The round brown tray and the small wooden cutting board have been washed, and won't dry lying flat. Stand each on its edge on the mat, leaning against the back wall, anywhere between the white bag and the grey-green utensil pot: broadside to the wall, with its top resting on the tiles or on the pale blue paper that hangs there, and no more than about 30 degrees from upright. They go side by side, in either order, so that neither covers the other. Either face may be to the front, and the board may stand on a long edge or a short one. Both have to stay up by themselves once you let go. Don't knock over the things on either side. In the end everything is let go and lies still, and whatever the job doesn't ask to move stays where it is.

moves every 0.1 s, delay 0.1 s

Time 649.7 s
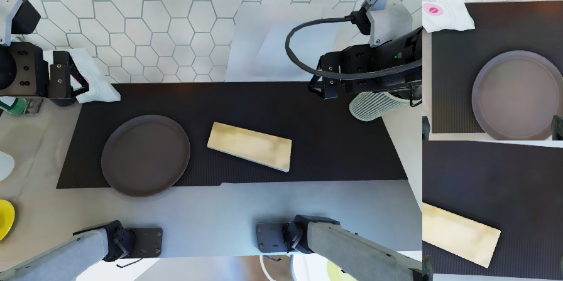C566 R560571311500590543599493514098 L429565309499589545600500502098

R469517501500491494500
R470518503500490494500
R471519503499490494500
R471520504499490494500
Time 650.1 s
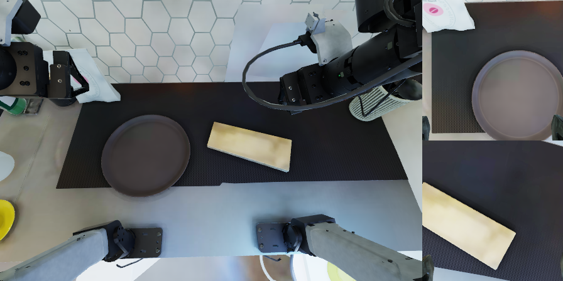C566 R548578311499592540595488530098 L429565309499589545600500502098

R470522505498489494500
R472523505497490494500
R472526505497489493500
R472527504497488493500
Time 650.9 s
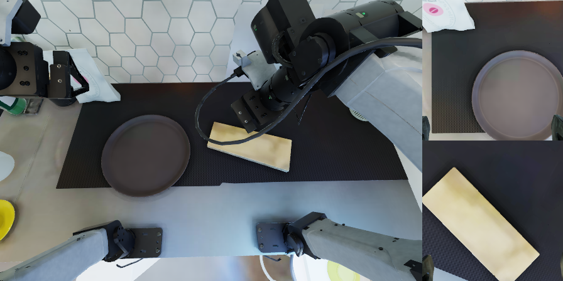C566 R528593311499594533581482556098 L429565309499589545600500502098

R479526502496485492500
R478528502496483492500
R475533501495479490500
R476537500494478490500
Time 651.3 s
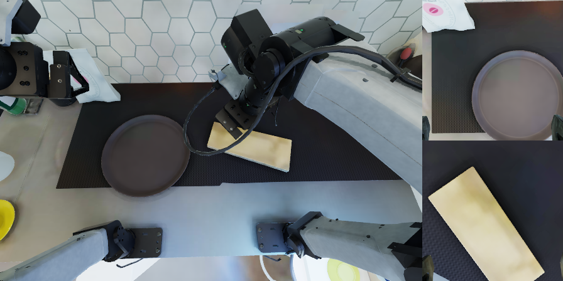C566 R521601312500596528570480569098 L429565309499589545600500502098

R480536501495477490500
R482534501495477490500
R485533501495477490500
R488531500495478490500
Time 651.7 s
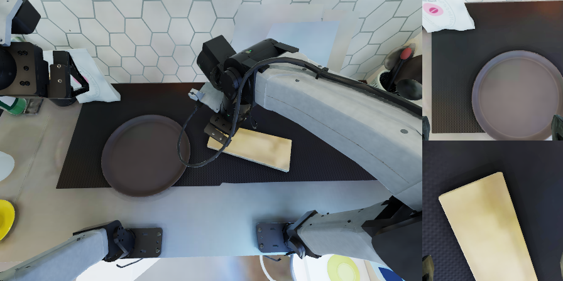C566 R513612312503597523551479584098 L429565309499589545600500502098

R494523499496482492500
R498520498497487494500
R500519498497491495500
R500519497497493495500
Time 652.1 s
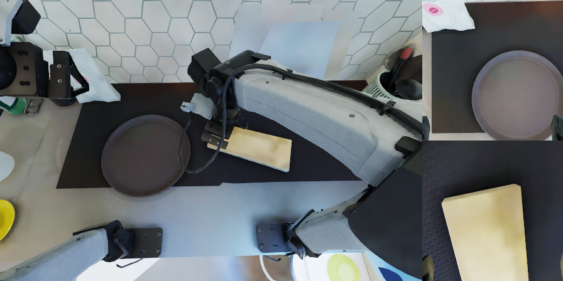C566 R510619313505598521536479591098 L429565309499589545600500502098

R500519497497494495500
R500516496498495496500
R501514496498496497500
R501514496498496497500
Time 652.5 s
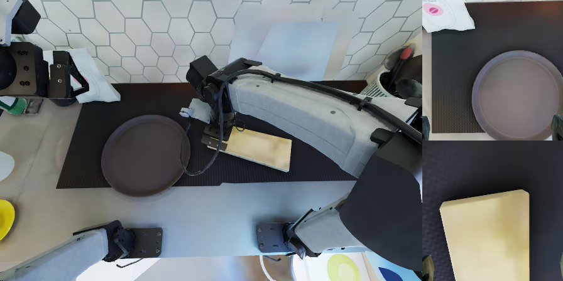C566 R510623313505598520531479593098 L429565309499589545600500502098

R501514496497497496500
R501513496497497496500
R502511495497497496500
R503507495498498497500
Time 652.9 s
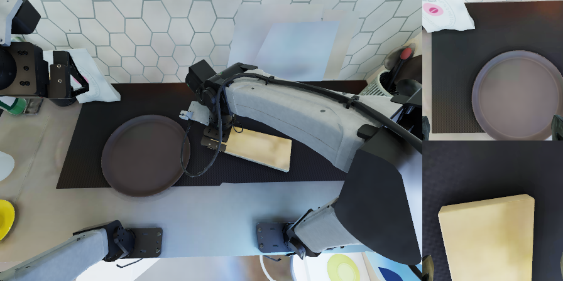C566 R509626314506598520530479593098 L429565309499589545600500502098

R503506494498498497500
R504505494497498497500
R504505494497498497500
R504504495497499497500
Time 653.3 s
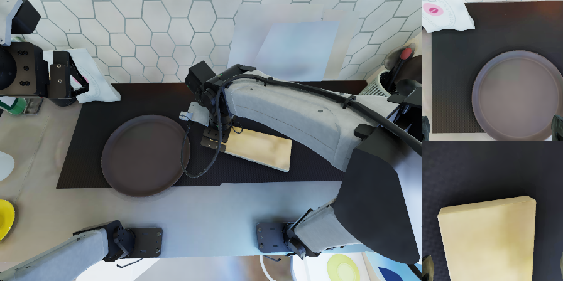C566 R509626314506598520529479594098 L429565309499589545600500502098

R503504495498499498500
R502503496
R502501497
hold
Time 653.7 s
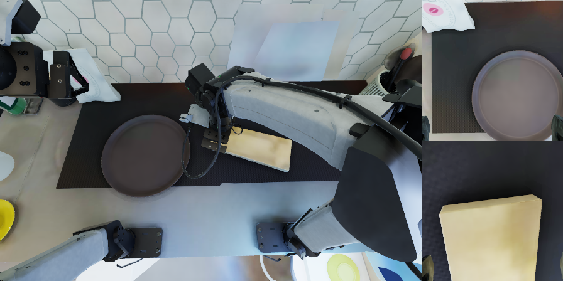C566 R509627313507598519527480594098 L429565309499589545600500502098

hold
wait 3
R500506500
R500513499
R500518499
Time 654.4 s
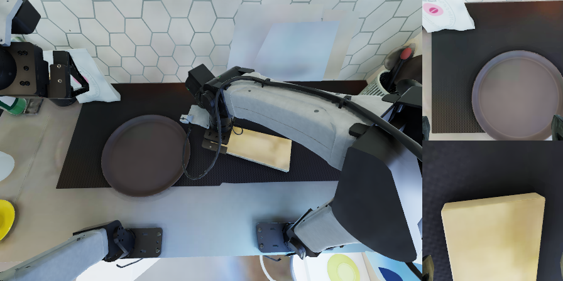C566 R510628312508598518527481594098 L429565309499589545600500502098

R499518502
R497514508501499501500
R497511512500499502500
R498509513498500503500
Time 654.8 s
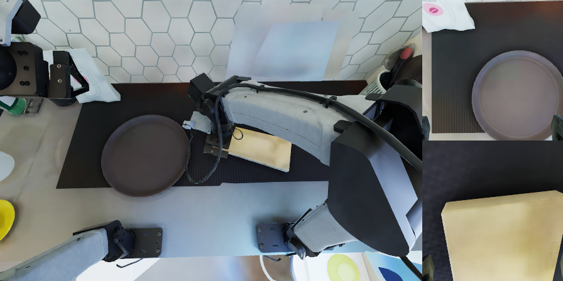C566 R511633311509598516526482595098 L429565309499589545600500502098

R498506514496500504500
R497504513494500505500
R495504509493500506500
R495504503492500506500
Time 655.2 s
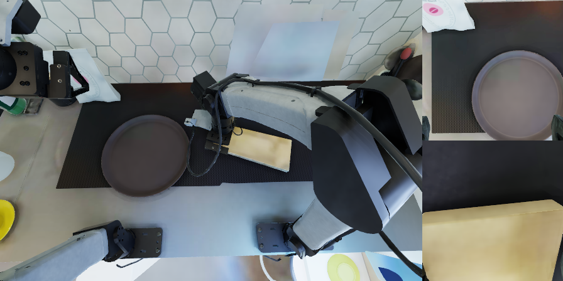C566 R512636314509599512526486595098 L429565309499589545600500502098

R495506502492500505500
R495506501492500505500
R495504501494500505500
R496501500496500504500
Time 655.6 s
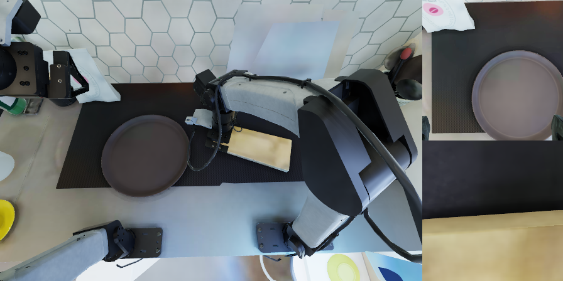C566 R511639314506600505526493596098 L429565309499589545600500502098

R496500501497500503500
R496499501498500503500
R497499501498501503500
R497499501499501503500
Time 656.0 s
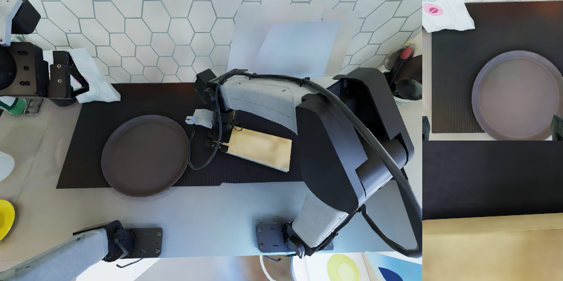C566 R511639314505600504526495597098 L429565309499589545600500502098

R497499502
R498499502
R498499501
hold
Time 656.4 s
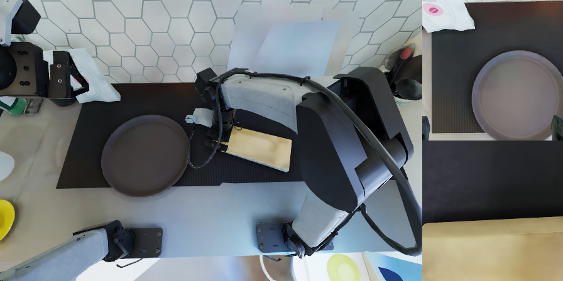C566 R510639314503600503526497596098 L429565309499589545600500502098

hold
hold
R501500500500500500460
R501500500500500500460
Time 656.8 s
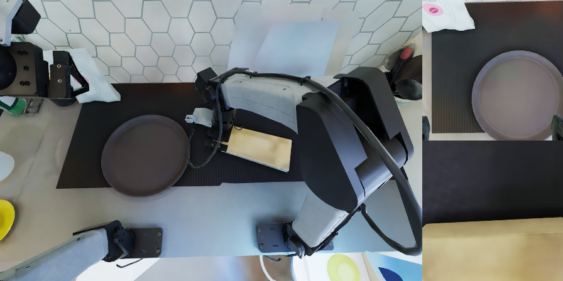C566 R510639314503600503526497596097 L429565309499589545600500502098

R501500500500500500460
R501500500500500500460
R501500500500500500460
hold
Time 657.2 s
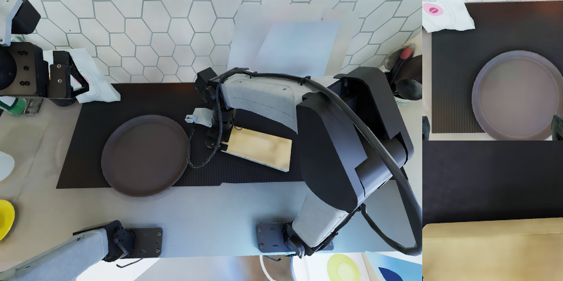C566 R510639314503600503526497596095 L429565309499589545600500502098

hold
R501497502501501501490
R501493504503502502490
R503485509505505504490
R505477513508507506490
R507465517513510509490
R508454521516512511490
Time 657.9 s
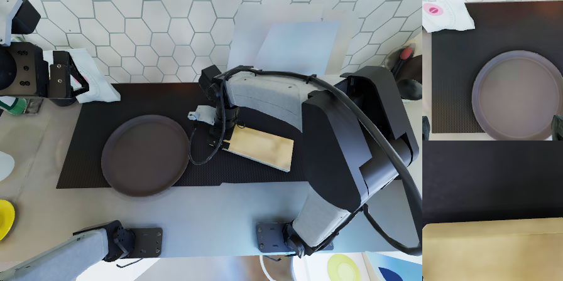C566 R512637316500600504530496595095 L429565309499589545600500502098

R510445523520513513490
R512441525521514513490
R514440525521515513490
R515440527521515513490
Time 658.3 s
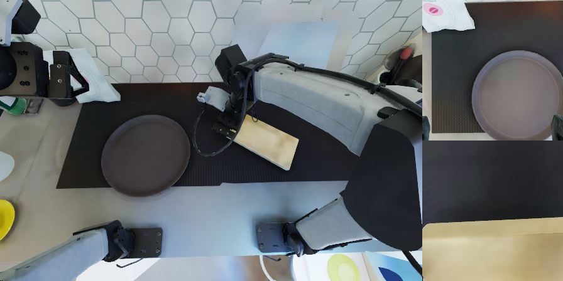C566 R516623323490597520544486589095 L429565309499589545600500502098

R514440530521515513490
R514438534522515514490
R513435539523515515490
R512430545526515516490
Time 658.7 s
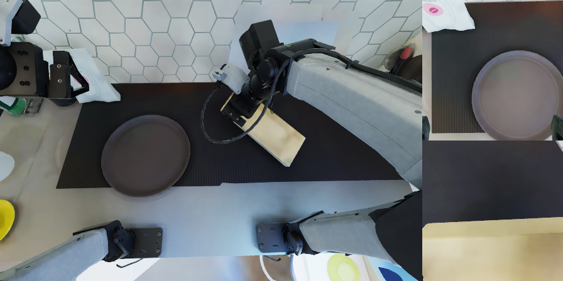C566 R522611329484592535559480579095 L429565309499589545600500502098

R504439538523510513490
R504435540525510513490
R506432542526511514490
R511426548529513516490
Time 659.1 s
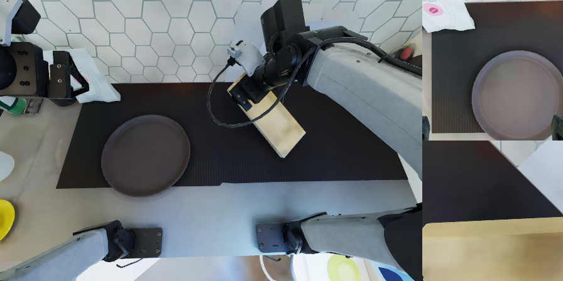C566 R527602338480586548570478568095 L429565309499589545600500502098

R508433540526511513490
R507429541528510513490
R508428542529511515490
R505433536527509513490
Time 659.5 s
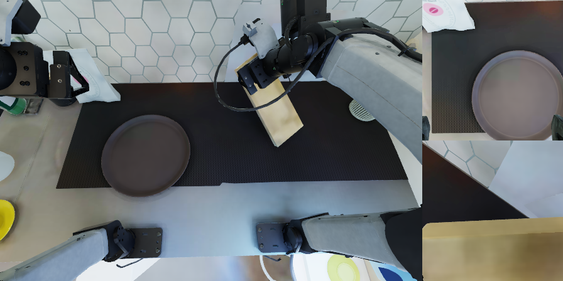C566 R531594347479578559579477557095 L429565309499589545600500502098

R510430540530511513490
R510427541531511514490
R507432536529509512490
R511431537530511513490
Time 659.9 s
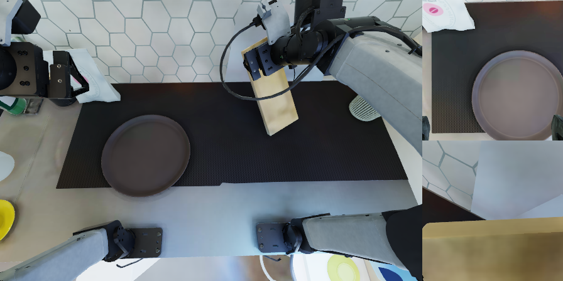C566 R536588355480568570587479545095 L429565309499589545600500502098

R512431537532512514490
R516431539534514516490
R520434537535515516490
R522437533535516517490
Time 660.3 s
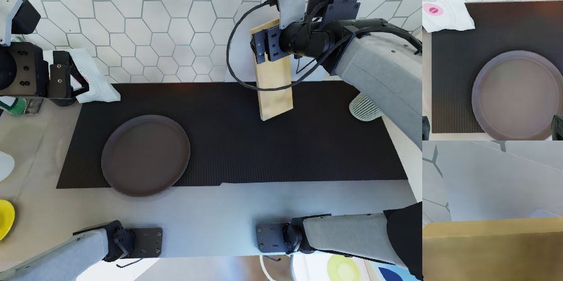C566 R540580362482555582593483532095 L429565309499589545600500502098

R523440527535516517490
R524441523536517517490
R524444517537517517490
R525445512538517517490
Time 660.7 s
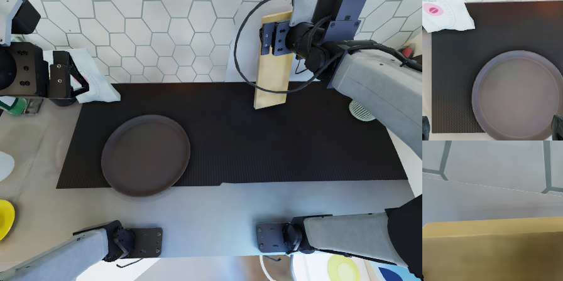C566 R547579368489540591598491516095 L429565309499589545600500502098

R518452509534513513490
R512456509530509509490
R506463512524506506490
R503468513520504504490
